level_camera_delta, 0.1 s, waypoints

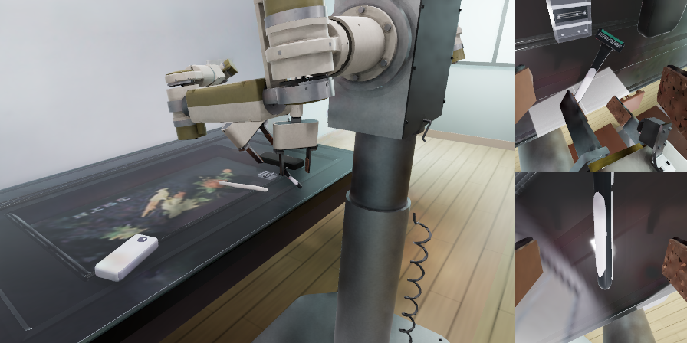R 122 452 1168, 0 100 -1, 96 0 27, 84. L 25 396 1210, 58 80 14, 53 -50 68, 84. Camera 504, 0 36 93, 100 1 0

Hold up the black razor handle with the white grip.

R500500499500500500500 L501501500500500500500
